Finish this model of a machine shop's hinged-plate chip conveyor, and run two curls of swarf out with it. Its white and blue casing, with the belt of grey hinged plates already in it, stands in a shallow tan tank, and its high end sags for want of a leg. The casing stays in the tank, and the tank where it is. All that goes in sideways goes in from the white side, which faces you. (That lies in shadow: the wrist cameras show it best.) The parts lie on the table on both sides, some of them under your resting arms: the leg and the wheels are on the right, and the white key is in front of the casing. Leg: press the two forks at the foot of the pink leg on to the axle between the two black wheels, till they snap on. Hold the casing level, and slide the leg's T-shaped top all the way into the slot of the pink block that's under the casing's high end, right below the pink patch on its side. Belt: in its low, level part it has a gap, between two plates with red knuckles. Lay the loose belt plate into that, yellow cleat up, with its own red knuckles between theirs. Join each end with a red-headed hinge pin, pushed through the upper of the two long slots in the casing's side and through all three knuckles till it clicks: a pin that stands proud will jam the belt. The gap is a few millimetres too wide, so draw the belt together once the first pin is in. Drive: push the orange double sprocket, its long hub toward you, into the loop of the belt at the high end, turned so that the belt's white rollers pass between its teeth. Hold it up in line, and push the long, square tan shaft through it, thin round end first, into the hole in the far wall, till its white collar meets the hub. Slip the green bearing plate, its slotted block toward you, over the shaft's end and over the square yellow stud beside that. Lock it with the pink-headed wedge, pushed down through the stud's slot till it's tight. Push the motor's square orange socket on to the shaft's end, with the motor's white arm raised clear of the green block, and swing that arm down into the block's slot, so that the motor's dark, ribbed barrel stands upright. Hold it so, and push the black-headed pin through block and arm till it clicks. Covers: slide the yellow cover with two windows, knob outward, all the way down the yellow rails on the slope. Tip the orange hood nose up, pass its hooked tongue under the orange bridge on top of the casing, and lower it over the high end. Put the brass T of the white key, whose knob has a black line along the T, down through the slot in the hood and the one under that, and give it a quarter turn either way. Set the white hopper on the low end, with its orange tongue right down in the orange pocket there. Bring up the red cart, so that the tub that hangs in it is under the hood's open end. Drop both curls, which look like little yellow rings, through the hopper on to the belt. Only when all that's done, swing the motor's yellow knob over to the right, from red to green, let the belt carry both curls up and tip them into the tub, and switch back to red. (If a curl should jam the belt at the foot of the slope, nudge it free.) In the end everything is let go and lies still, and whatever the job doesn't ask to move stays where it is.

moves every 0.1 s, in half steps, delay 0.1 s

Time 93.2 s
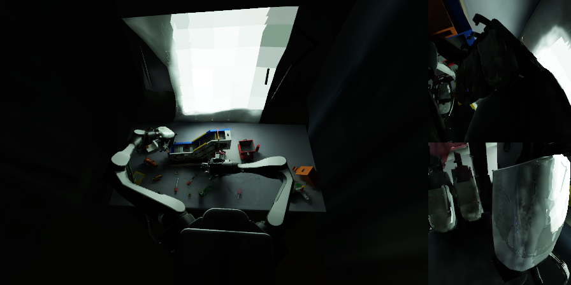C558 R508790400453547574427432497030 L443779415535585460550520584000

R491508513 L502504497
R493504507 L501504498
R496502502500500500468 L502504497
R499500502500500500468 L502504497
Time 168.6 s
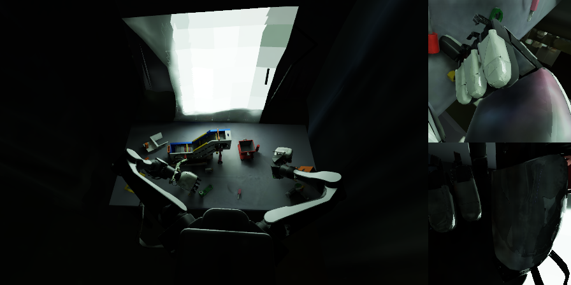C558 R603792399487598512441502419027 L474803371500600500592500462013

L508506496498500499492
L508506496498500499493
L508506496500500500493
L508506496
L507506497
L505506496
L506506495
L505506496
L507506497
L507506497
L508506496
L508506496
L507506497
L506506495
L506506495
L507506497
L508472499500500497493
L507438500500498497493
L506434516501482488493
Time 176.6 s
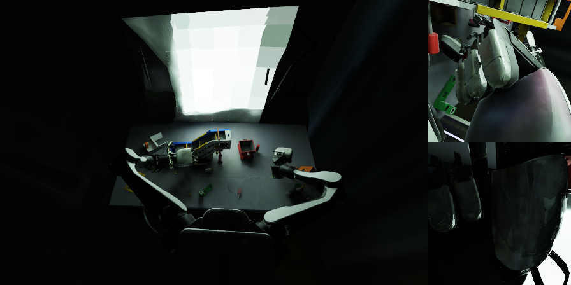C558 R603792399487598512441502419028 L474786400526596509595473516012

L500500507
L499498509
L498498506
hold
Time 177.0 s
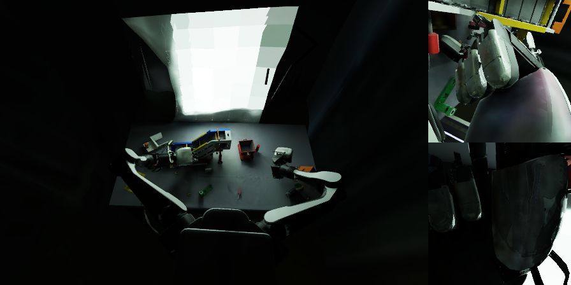C558 R603792399487598512441502419028 L473786401525596509595473516012

hold
hold
hold
L498500499500500500523
L498500496500500500523
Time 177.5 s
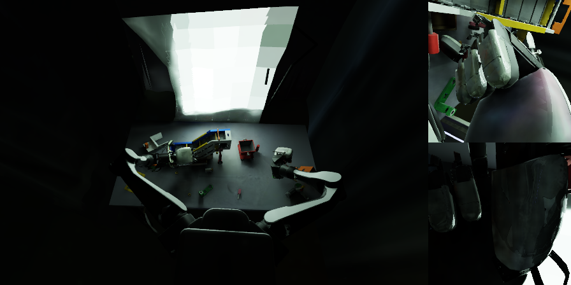C558 R603792399487598512441502419028 L473786401525596509595473516014

L501500496500500500514
L501500496500502500509
L497470483500502500506
L495440469500500500505
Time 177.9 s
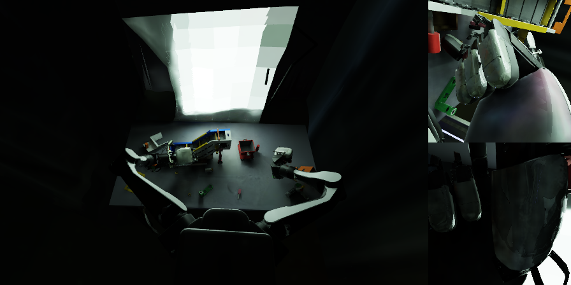C558 R603792399487598512441502419028 L473785400525596508595474516024

L498434467490492493500
L505446472479484488500
L510466482474480484500
L515480486473480483500
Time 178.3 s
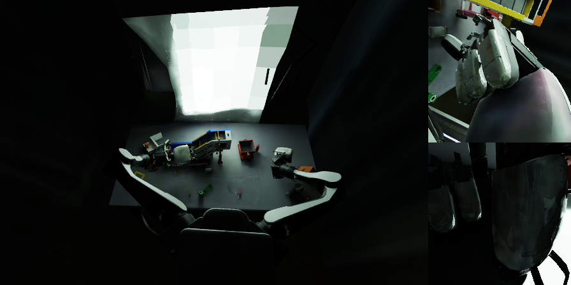C558 R603792399487598512441502419028 L473775395531595499592470527024

L514488490471478485500
L514488490470478484500
L513490492473480483500
L513490495473480483500
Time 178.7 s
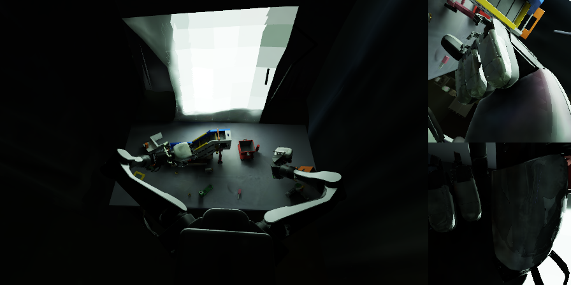C558 R603792399487598512441502419028 L476773393543589486582468547024

L515492493470478484496
L513494495471478485500
L512494496473480483500
L512492494471480482500
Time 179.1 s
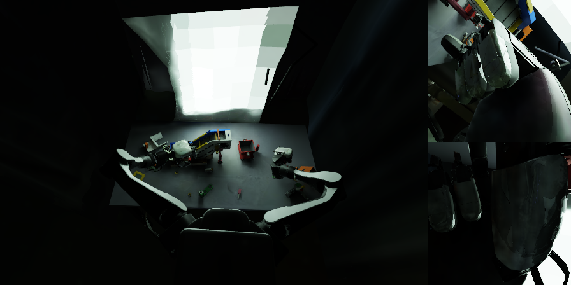C558 R603792399487598512441502419028 L478771392556579475570470565024

L511494495470478484500
L512496494470480484500
L511494495470480484500
L511494495471480482500
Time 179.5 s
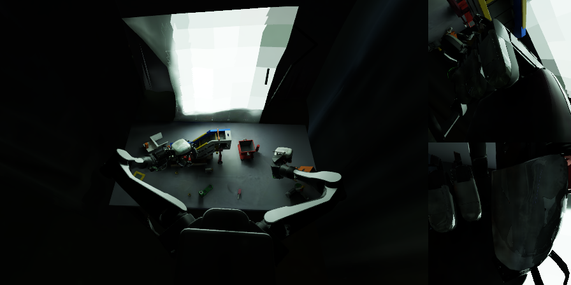C558 R603792399487598512441502419028 L480770392570565469556478580024

L511494495473480483500
L511496495470478484500
L509496494470478484500
L509494494470480484500
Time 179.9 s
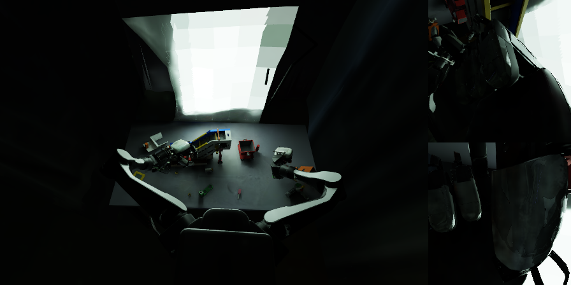C558 R603792399487598512441502419028 L482768392581549469541490591024

L509494494470480484500
L508494496470480484500
L508492496471480482500
L507494497473480483500
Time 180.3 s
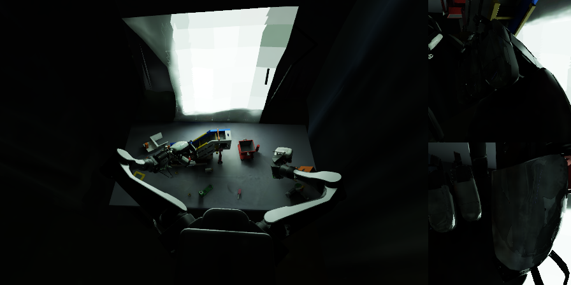C558 R603792399487598512441502419028 L484766391591532473527505596024

L506494495470480484495
L506494495470478484495
L505494496471478482495
L503494495471480482500
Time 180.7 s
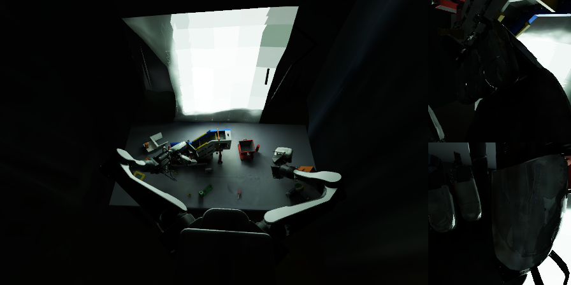C558 R603792399487598512441502419028 L485765391597515483514523596021

L503498495482490490500
L501500496494496498500
hold
hold
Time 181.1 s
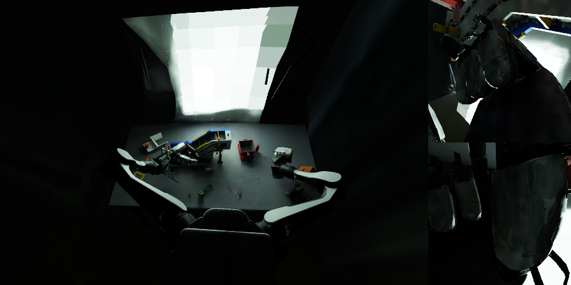C558 R603792399487598512441502419028 L485764391599509487510530595019

hold
L502502497
hold
hold
hold
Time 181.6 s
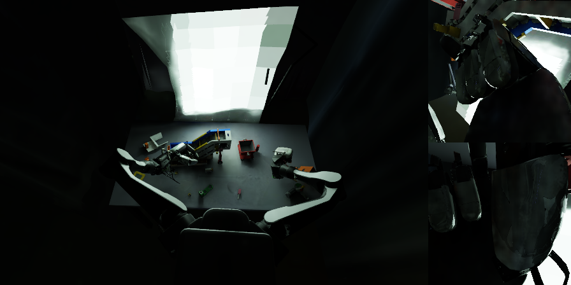C558 R603792399487598512441502419028 L485764391599509487510530595019

L500498500489492492500
L503494500477484484500
L503496500473480483500
L503496500473480483500
L500496500471478482500
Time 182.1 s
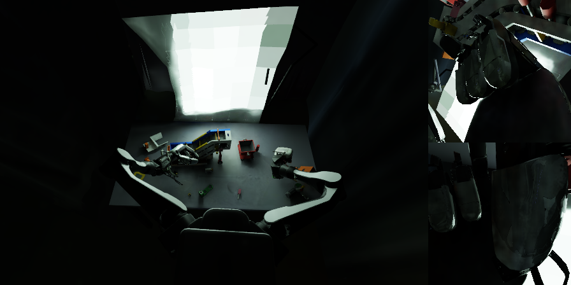C558 R603792399487598512441502419028 L485763391600496499503545589019

L500496500471478482500
L500498500471478482500
L500498500474480482500
L500500500474480482495
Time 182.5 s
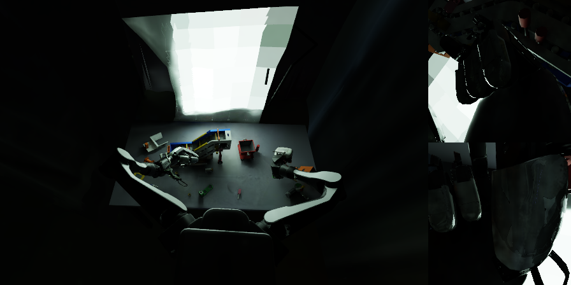C558 R603792399487598512441502419028 L485762391597484517497562578019

L500500500474478482495
L498502499472478481500
L498504499472478481500
L497506500474478482500
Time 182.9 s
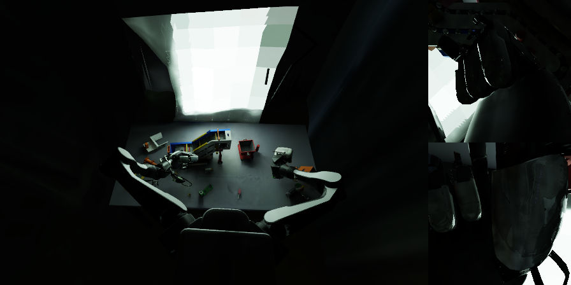C558 R603792399487598512441502419028 L485762392590476536495577564015

L498506499474478482500
L498508499475478483500
L498510499475476480500
L497512498475474480500
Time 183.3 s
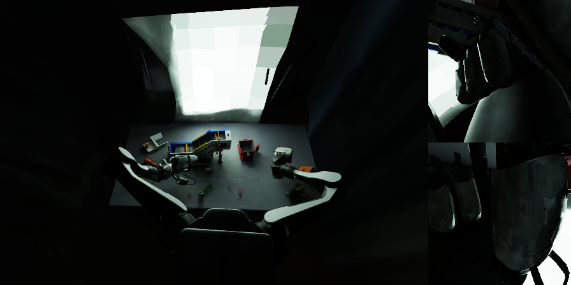C558 R603792399487598512441502419028 L484763393579472555497587549015

L499516494477476481500
L498516496475476480500
L496518495476476478500
L495520494478474480495
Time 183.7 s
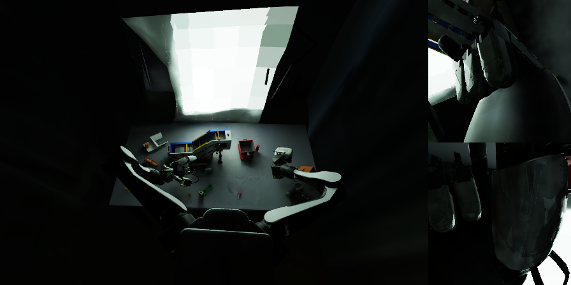C558 R603792399487598512441502419028 L482766392563473573503594533015

L496524492478474482495
L495524497478474482500
L494524498478472480500
L491526499479472481500
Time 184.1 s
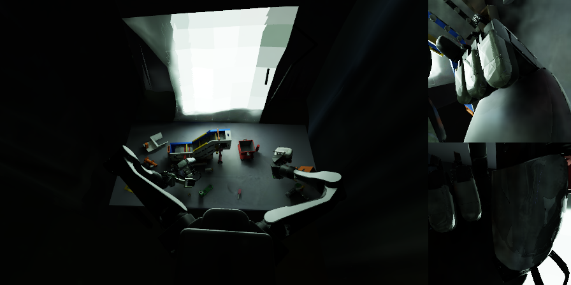C558 R603792399487598512441502419028 L480770392544478587510597520008

L492528497479472481500
L491528499479472481500
L492528501481472482500
L491528503481472482500
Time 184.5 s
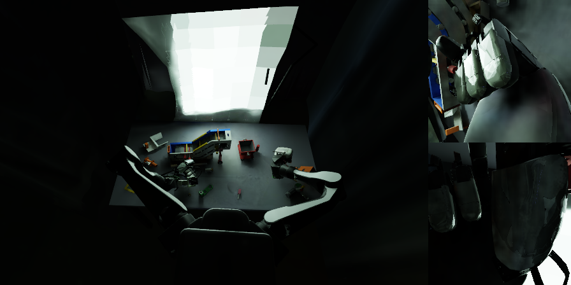C558 R603792399487598512441502419028 L478776392522487597520598509008

L491528503479470481500
L491526506481472485500
L491522509485476487500
L493518507488482486500
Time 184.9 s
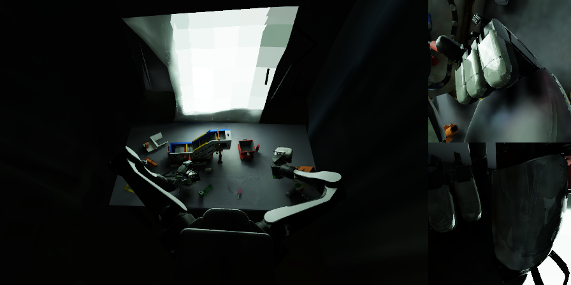C558 R603792399487598512441502419028 L476781393502498600530595501008

L494514508492486490494
L494510508495490494494
L497510508495490494500
L494510508495490494500
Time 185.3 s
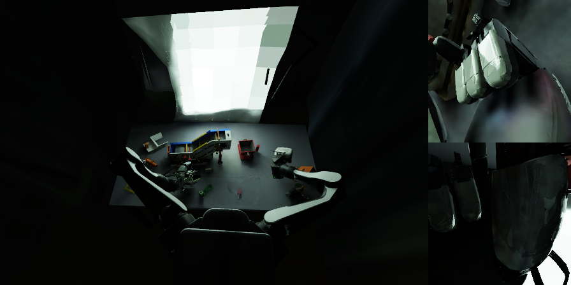C558 R603792399487598512441502419028 L474783394494504600536593499000

L494508508495490494500
L495508507495490497500
L495506507497492498500
L499502504
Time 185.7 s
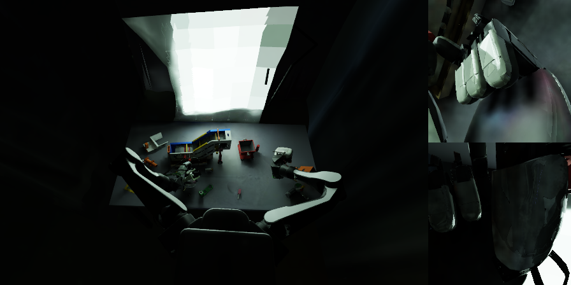C558 R603792399487598512441502419028 L473785395487508599539592498000

hold
hold
hold
hold
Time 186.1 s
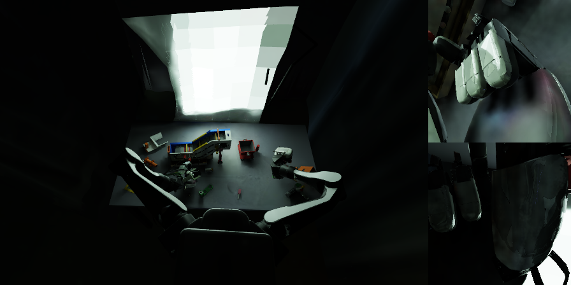C558 R603792399487598512441502419028 L473785395486508599539592498000

L500502510
L501504516
L499502512
L499500509
L499498509
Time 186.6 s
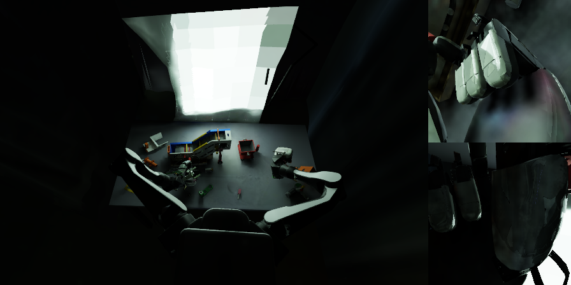C558 R603792399487598512441502419028 L473786397487508599539592498000

L499498509
L499500509
L498500510
L497500508
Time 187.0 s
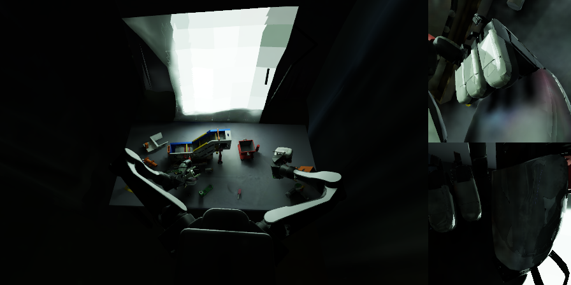C558 R603792399487598512441502419028 L474785399487508599539592498000

L497498508
L499498509
L499498509
L498498506
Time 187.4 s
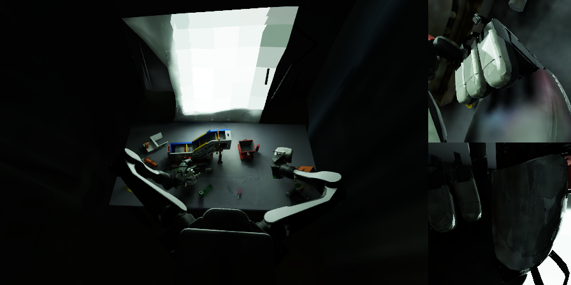C558 R603792399487598512441502419028 L474786399487509599540592497000

L497498505
L497498505
L497498505
L497498505
L497498505
L498498503
L498498503
L498498503
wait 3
L501500496
L504500488
L504498488
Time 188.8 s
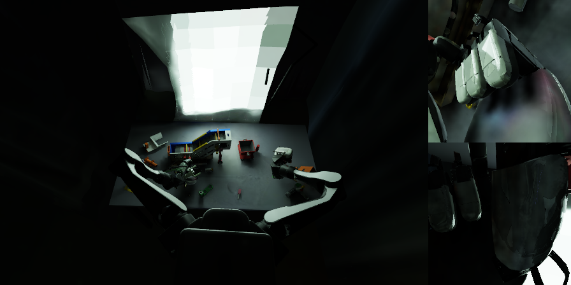C558 R603792399487598512441502419028 L473785400486507599539592499000

L505500486
L506502487495504497500
L507500493
L507502493
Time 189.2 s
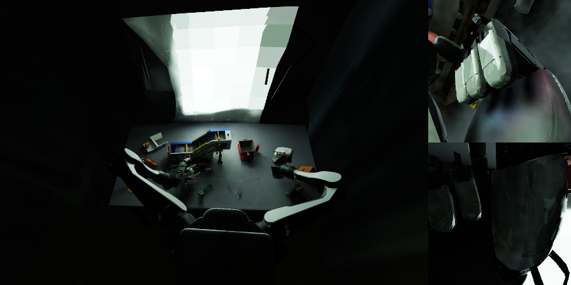C558 R603792399487598512441502419028 L473784400487507599540592499000

L503506495
L502508497
L503508495
L507506497
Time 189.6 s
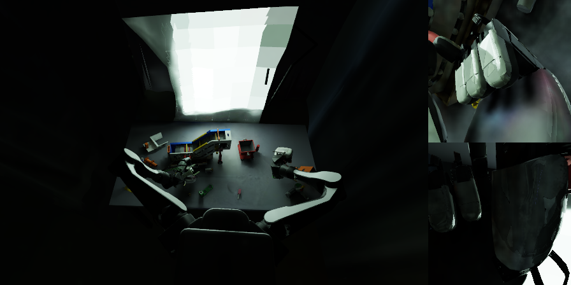C558 R603792399487598512441502419028 L472784402486507599539592499000

L509502497
L508502496
L507504493
L506506492
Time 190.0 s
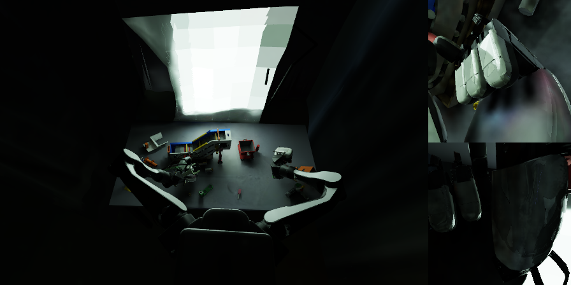C558 R603792399487598512441502419028 L473784402487508599540592498000

L507504490
L507504490
L507504490
L506504492
L505504493
L503502495
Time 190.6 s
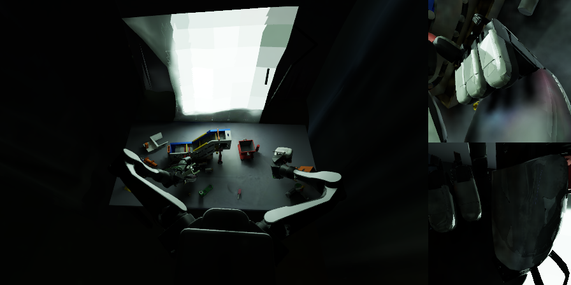C558 R603792399487598512441502419028 L473784402487508599540592498000

L502500497
hold
hold
hold
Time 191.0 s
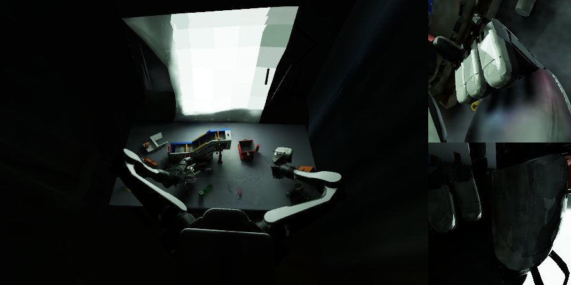C558 R603792399487598512441502419028 L474784402487508599540592497000

hold
L498502499
L500502497
L499504502
L497506505
L496504509
L496502512
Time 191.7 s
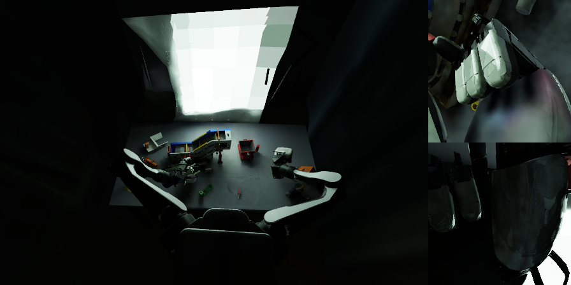C558 R603792399487598512441502419028 L473785402487508599540592497000

L499500509
L499498509
L498496510
L496496509
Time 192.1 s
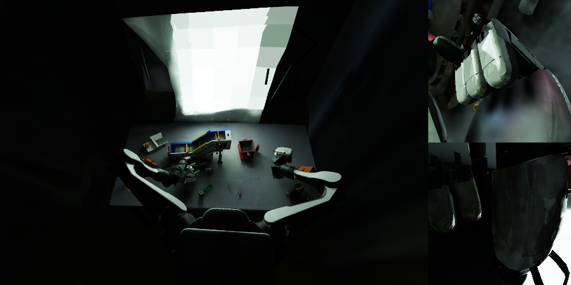C558 R603792399487598512441502419028 L473785403488509599540592497000

L495498507
L498500503
L498498503
L498498503
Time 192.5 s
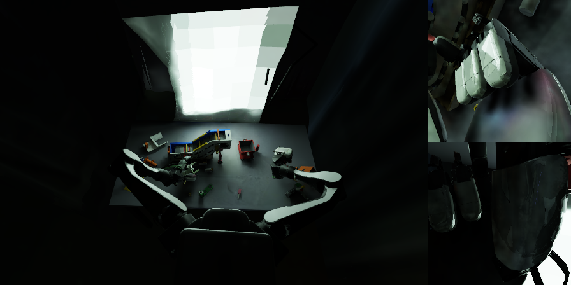C558 R603792399487598512441502419028 L473785404488509599540591496000

L498498503
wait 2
L498500489
L500500476
L487502476
L481504482
L484502491
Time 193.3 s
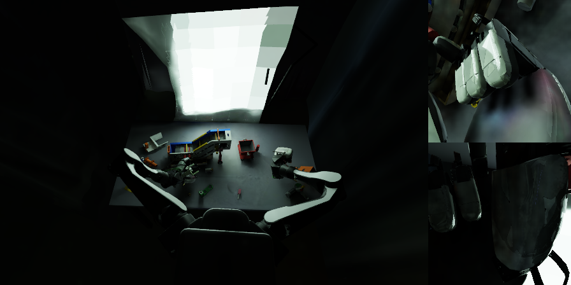C558 R603792399487598512441502419028 L470785400486509599541591497000

L485500497
L483502500
L482502502
L491502506
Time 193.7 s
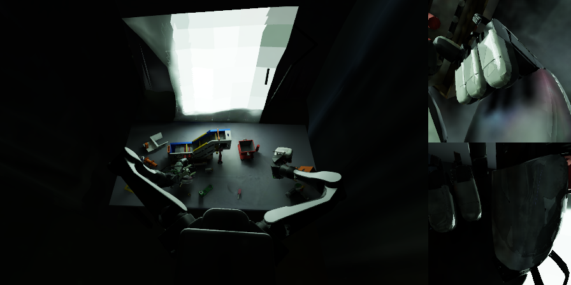C558 R603792399487598512441502419028 L467785401487509599541591497000

L497500508
L500502507
L501500508
L500500510
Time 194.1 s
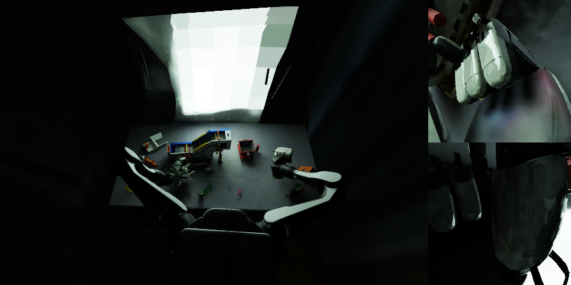C558 R603792399487598512441502419028 L466785402487508599540592497000

L500500507
hold
hold
hold
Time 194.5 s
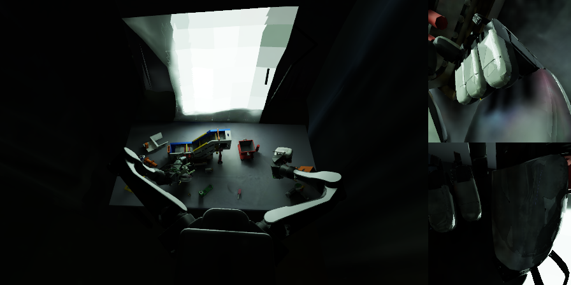C558 R603792399487598512441502419028 L467785403488509599540592496000

hold
L503498471
L505498440
L507500449
L506492460502514511514
L500478468508524523506
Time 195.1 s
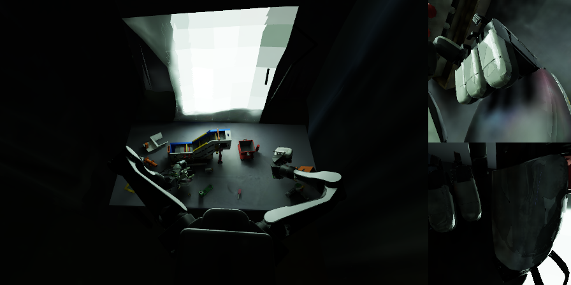C558 R603792399487598512441502419028 L467784395491506599537593497000

L488482472509526528505
L487488481508526527505
L488494486508526527505
L488496489509526526505
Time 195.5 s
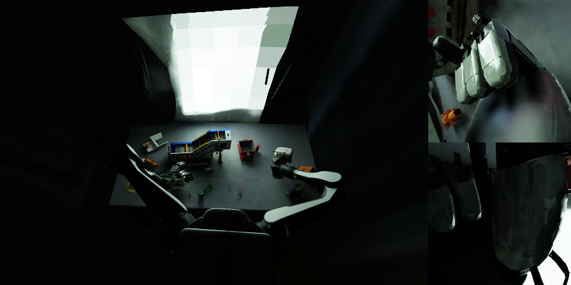C558 R603792399487598512441502419028 L465781392511499599517599499002

L485500490508526527505
L486500492508526527506
L483500496509526526506
L483500496509526528506
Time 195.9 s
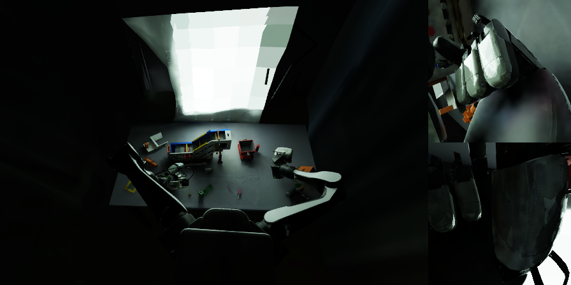C558 R603792399487598512441502419028 L463781390529497596498600504002

L483502496509528528506
L482500497509524526505
L482502497509526528506
L485500497508526527506
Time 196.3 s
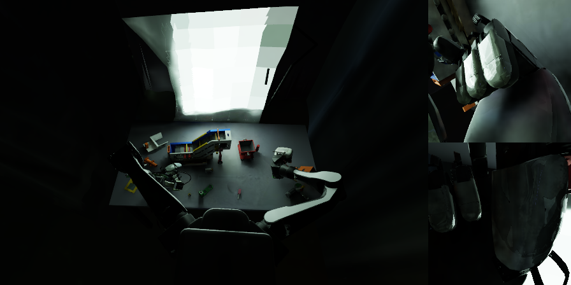C558 R603792399487598512441502419028 L460781389549498587480597514004

L483502496509526526506
L482502497509526526506
L483502496508528527506
L482500497508526527506
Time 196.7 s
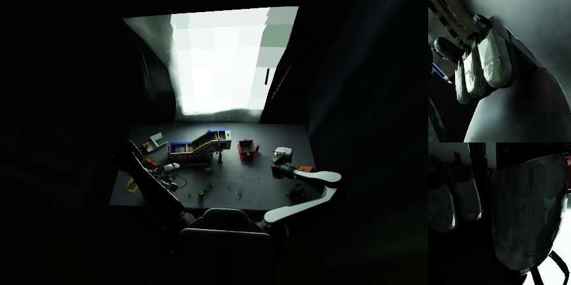C558 R603792399487598512441502419028 L457782389565504576466591525006

L481500499509526528507
L482502497511526527506
L484502499509526526506
L483502496508526527506
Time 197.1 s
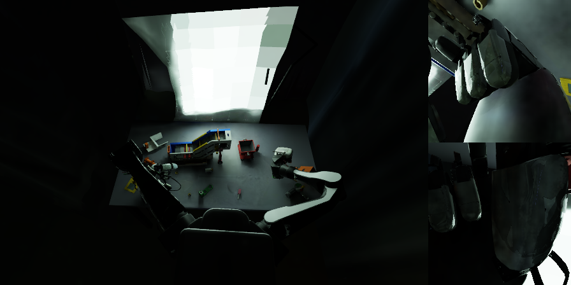C558 R603792399487598512441502419028 L454782388577514562455580539009

L485500497508526527506
L485500497511526527506
L491500499507514515505
L491502499505512513506
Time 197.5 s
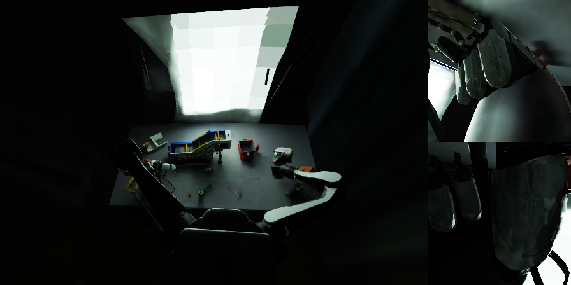C558 R603792399487598512441502419028 L451782388583524550449569551011

L492504494505518518506
L491502496505516518505
L490500498505516518506
L491502496505518518505
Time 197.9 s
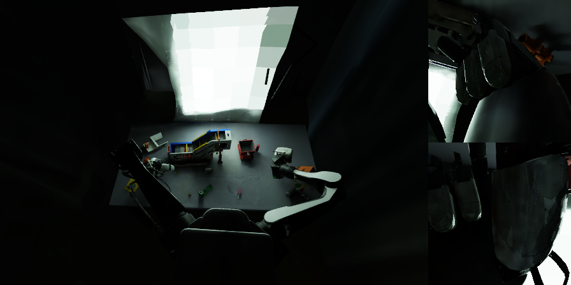C558 R603792399487598512441502419028 L449783387585534540447561560013

L492502497506518516505
L496500499503510509500
hold
L501502496
